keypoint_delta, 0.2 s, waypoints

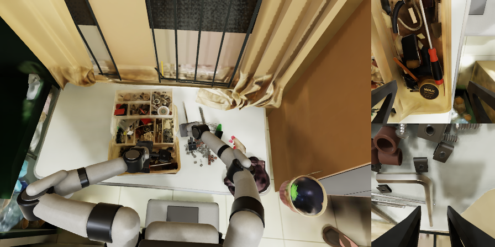R 30 1187 478, -8 89 45, -98 0 -18, 33. L -164 1016 255, 0 100 1, -6 1 -100, 89. Camera 1220, 1 92 39, 100 -1 0

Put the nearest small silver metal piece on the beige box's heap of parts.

R509463490508503494499504493 L501501498
